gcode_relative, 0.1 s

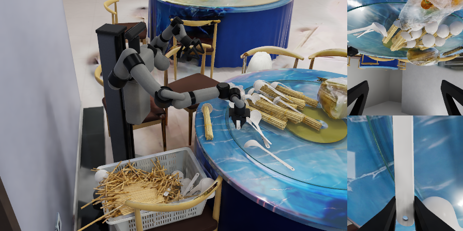R 578 -63 99, 4 4 -100, 97 23 5, 20. L 272 253 309, 79 -2 -61, 0 100 -3, 89. Camera 767 -1506 1136, -29 77 -56, 94 35 0

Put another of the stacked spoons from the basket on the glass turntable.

T1 G91 G1 X1.9 Y-2.6 Z-9.6 A0.0 B-0.2 C0.0 S0.0
